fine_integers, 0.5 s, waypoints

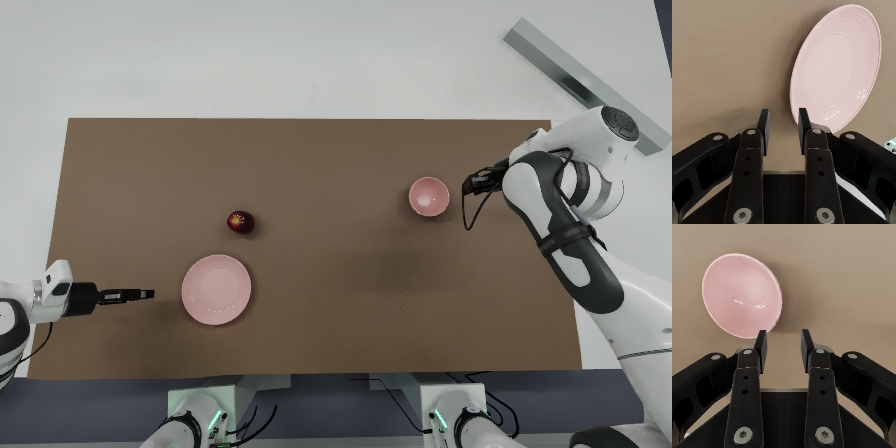R 656 -385 150, -3 20 -98, 5 -98 -21, 34. L 386 479 100, 0 -57 -82, 9 -82 57, 27. Camera 444 -6 887, 16 -2 -99, 0 -100 2
65621,-38483,14955,-29338,-822,347,3431,38646,47893,10019,25306,1198,-322,2716

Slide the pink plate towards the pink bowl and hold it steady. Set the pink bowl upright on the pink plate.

66344,-36872,9394,-29063,-975,111,3411,37135,46065,6087,23507,868,448,2658
